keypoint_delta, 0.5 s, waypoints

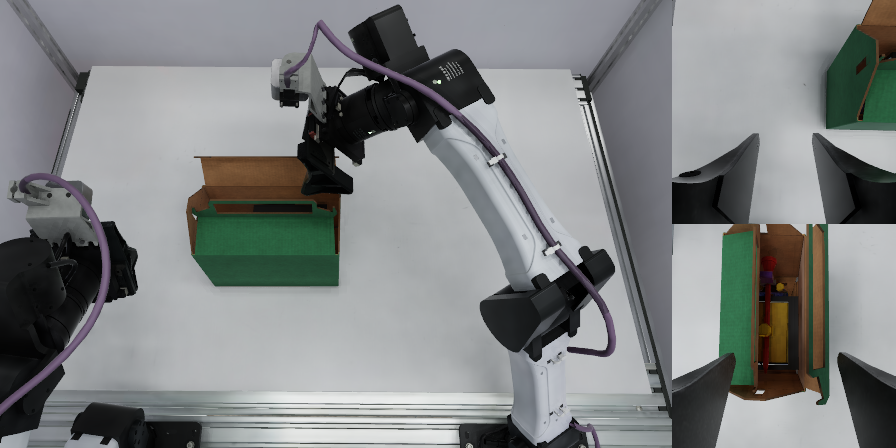R -36 576 364, -80 60 -1, -1 1 100, 88. L -305 626 237, -3 53 85, 100 0 3, 40. Camera 860, 0 91 42, 100 0 0

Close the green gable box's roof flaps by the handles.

R486534483501505499503503508 L501499500503502500494501500
